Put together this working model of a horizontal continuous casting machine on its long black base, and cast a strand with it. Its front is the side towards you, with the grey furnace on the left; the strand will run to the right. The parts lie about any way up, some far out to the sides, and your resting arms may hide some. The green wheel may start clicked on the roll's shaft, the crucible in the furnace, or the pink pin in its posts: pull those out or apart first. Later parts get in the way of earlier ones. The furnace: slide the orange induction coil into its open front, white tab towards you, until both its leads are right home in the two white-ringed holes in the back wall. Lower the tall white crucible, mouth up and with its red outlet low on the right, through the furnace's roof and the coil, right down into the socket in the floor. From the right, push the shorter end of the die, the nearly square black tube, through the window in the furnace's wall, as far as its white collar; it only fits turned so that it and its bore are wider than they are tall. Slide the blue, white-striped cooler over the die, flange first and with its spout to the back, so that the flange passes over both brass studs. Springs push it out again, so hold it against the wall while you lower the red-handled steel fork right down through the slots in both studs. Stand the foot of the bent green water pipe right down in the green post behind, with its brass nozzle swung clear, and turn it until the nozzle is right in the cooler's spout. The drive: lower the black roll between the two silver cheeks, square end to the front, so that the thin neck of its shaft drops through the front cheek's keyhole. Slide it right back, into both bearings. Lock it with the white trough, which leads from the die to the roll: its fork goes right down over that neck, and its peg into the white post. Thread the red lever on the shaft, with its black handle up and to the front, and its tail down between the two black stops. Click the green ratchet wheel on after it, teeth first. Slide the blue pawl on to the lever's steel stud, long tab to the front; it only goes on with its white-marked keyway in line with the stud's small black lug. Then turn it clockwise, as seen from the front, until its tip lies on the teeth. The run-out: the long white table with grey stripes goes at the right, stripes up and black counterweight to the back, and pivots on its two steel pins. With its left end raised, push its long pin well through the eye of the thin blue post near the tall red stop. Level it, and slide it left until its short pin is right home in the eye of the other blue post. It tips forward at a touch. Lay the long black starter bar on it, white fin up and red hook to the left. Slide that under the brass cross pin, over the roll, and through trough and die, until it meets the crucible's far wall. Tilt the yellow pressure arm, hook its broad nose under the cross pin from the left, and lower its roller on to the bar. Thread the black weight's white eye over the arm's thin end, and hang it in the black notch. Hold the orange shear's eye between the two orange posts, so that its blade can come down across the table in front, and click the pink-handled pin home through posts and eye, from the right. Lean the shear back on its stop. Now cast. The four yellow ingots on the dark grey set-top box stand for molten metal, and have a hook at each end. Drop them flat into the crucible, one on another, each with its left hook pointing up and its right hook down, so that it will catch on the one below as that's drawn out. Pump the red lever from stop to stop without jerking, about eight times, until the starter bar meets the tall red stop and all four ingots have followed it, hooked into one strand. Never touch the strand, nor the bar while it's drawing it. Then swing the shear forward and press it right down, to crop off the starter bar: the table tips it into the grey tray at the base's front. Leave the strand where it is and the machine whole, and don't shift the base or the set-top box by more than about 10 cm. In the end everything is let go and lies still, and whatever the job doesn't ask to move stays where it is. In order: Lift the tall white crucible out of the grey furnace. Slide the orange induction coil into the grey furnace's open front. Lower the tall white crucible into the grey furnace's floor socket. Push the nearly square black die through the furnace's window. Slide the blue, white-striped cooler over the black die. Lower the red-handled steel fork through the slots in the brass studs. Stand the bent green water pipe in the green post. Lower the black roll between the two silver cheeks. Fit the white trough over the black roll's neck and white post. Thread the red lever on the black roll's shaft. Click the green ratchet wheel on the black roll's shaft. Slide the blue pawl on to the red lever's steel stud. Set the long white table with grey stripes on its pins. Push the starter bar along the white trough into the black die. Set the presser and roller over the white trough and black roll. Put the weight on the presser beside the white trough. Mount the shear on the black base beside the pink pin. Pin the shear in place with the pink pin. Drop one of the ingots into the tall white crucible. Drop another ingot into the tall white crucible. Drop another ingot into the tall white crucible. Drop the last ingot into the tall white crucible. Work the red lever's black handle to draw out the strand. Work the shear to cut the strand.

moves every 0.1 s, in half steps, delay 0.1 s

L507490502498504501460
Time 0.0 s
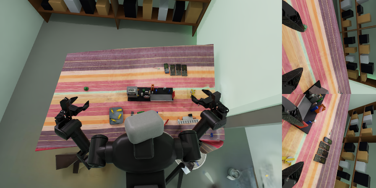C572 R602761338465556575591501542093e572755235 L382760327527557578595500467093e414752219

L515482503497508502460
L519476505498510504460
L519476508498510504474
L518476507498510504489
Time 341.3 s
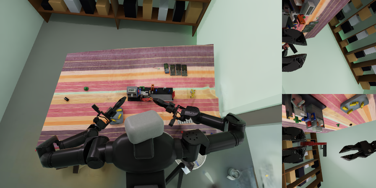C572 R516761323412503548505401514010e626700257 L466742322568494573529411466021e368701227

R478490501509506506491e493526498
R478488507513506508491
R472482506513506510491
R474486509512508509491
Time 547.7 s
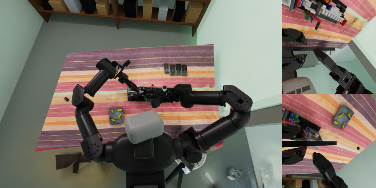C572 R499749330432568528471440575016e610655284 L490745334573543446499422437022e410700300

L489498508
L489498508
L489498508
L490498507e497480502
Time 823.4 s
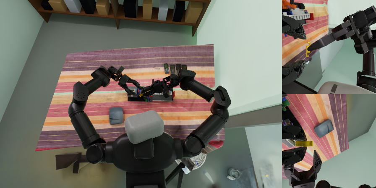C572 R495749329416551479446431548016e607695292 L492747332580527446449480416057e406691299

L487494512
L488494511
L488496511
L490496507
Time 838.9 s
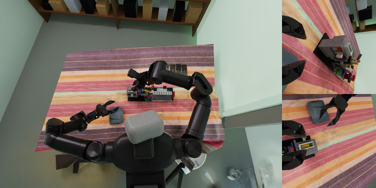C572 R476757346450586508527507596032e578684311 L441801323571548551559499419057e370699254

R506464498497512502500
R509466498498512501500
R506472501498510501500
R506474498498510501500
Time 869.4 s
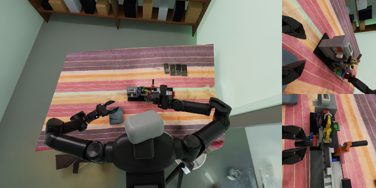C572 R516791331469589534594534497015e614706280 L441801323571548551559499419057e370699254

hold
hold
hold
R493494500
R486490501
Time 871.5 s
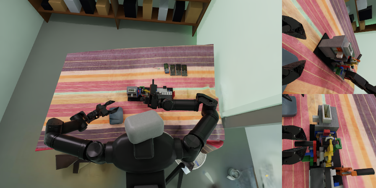C572 R496790331469588534594534497015e600713291 L441801323571548551559499419057e370699254

R477516500
R474518499
R480516500
R482518499
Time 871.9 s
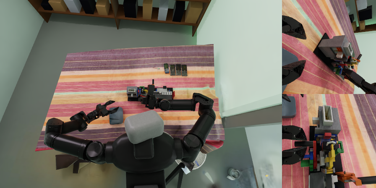C572 R492793332469588535594534497015e596715293 L441801323571548551559499419057e370699254

R482522499
R483520498
R492510499
R496504498
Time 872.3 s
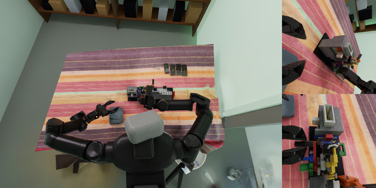C572 R489797332469588535594534497015e593718293 L441801323571548551559499419057e370699254

R500496497
R505492496
R510486497
R514482499
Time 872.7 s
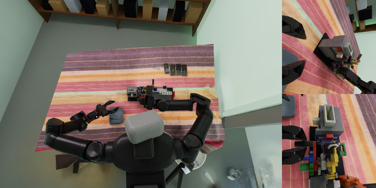C572 R490796331469588535594535497015e593717293 L441801323571548551559499419057e370699254

R518480501
R521478501
R518482501
R520484500
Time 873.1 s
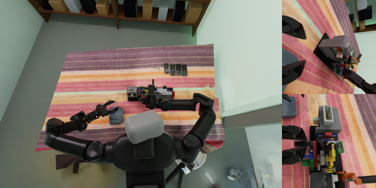C572 R493792331468588534594535497015e597715292 L441801323571548551559499419057e370699254

R523486500
R523486500
R526488501
R527490499
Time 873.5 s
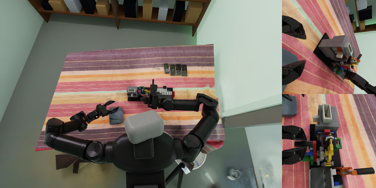C572 R498790331469589534594534497015e601712290 L441801323571548551559499419057e370699254

R526492501
R526494501
R526496501
R526498501
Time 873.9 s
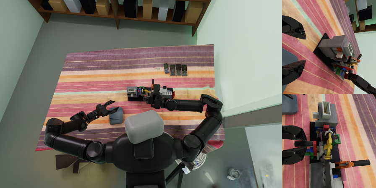C572 R503788331469588534594534497015e605710288 L441801323571548551559499419057e370699254

R516498501
R516500501
R517502499
R517502499
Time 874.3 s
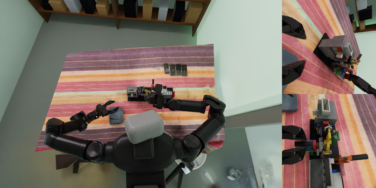C572 R507788331469589534594534497015e608708285 L441801323571548551559499419057e370699254

R516502501
R513502500
R512502499
R510502500
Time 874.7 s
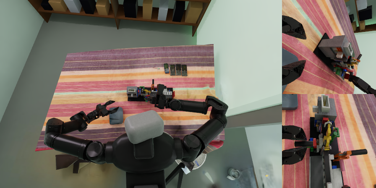C572 R510789331469589534594534497015e610707284 L441801323571548551559499419057e370699254

R510502500
R508504501
R507504500
R507502500
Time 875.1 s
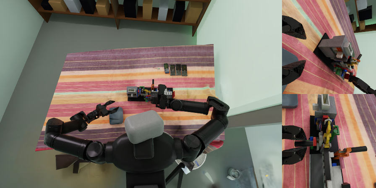C572 R512790331469589534594534497015e612706282 L441801323571548551559499419057e370699254

R508504501
R506502501
R507504500
R507504500
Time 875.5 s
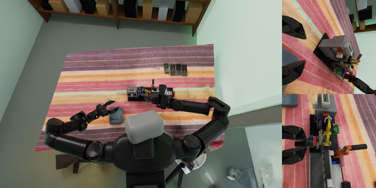C572 R513790331469589534594534497015e612706282 L441801323571548551559499419057e370699254

R507504500
R508504501
R508506501
R508506501
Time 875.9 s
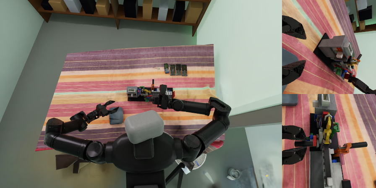C572 R515791331469589534594534497015e613706281 L441801323571548551559499419057e370699254

R506504501
hold
hold
hold
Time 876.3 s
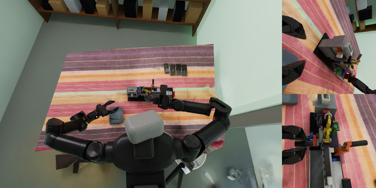C572 R516792331469589534594534497015e613706280 L441801323571548551559499419057e370699254

hold
R493496500
R486490501
R476486501
R468482501
R471486502
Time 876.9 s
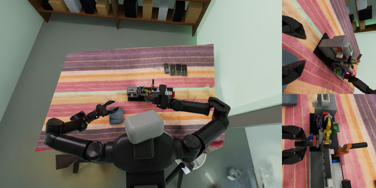C572 R513790331469589534594534497015e612706282 L441801323571548551559499419057e370699254

R473490501
R470492500
R468492501
R476496501
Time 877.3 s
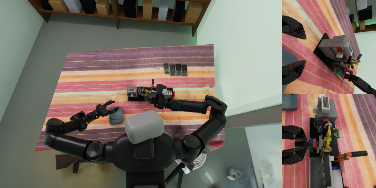C572 R508788331469588535594534497015e609708285 L441801323571548551559499419057e370699254

R476498501
R470500500
R468502501
R474502499
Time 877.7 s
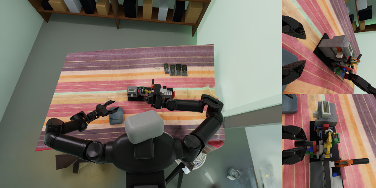C572 R503788331469589535594534497015e605710288 L441801323571548551559499419057e370699254

R476506501
R473510501
R470512500
R477510500
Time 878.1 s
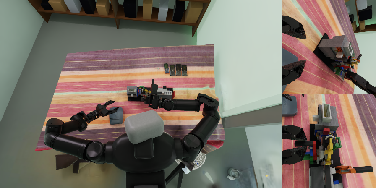C572 R498790331469588535594535497015e601712290 L441801323571548551559499419057e370699254

R479512499
R477516500
R476518498
R482516499
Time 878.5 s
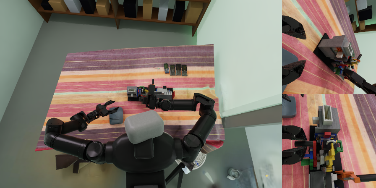C572 R493792331469588535594534497015e597715292 L441801323571548551559499419057e370699254

R482518499
R482522499
R483520498
R492510499
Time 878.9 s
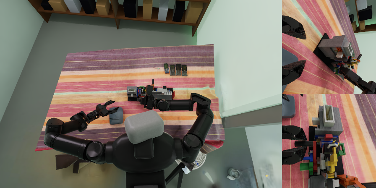C572 R490796332469588535594534497015e593717293 L441801323571548551559499419057e370699254

R496504498
R500496497
R505490496
R510484497
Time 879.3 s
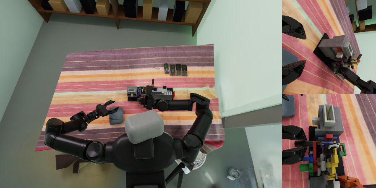C572 R489796332469588535594534497015e593718293 L441801323571548551559499419057e370699254

R514482499
R517480499
R522478499
R517482499
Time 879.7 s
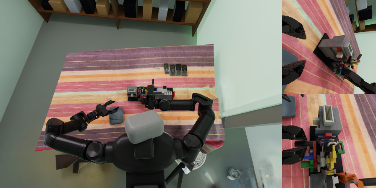C572 R492793331468588535594535497015e596716292 L441801323571548551559499419057e370699254

R520486500
R523486500
R523486500
R526488501
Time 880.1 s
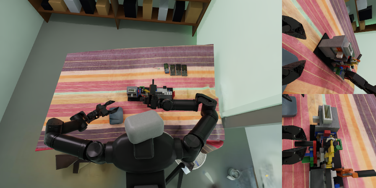C572 R497790331469588534594535497015e600713291 L441801323571548551559499419057e370699254

R527490499
R527490499
R527494499
R527496499
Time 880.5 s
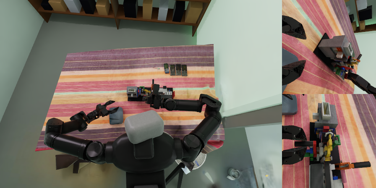C572 R502788331469588535594534497015e604711288 L441801323571548551559499419057e370699254

R524498499
R514498499
R514500499
R517502499
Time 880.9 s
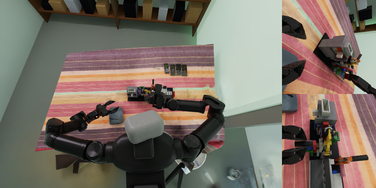C572 R506788331469588535594534497015e608709286 L441801323571548551559499419057e370699254

R517502499
R517502499
R513502500
R512502499
